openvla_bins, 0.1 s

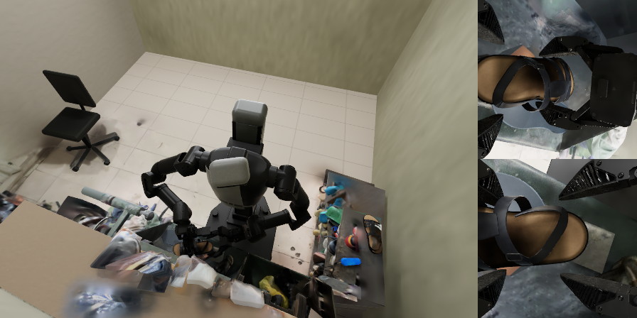R -267 534 1407, 5 69 72, 11 72 -69, 83. L -194 522 1407, -85 42 32, -13 -75 65, 92. Camera 1533, 0 -59 -81

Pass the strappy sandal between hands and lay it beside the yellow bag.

128 128 128 128 128 128 153 126 129 129 128 128 128 253
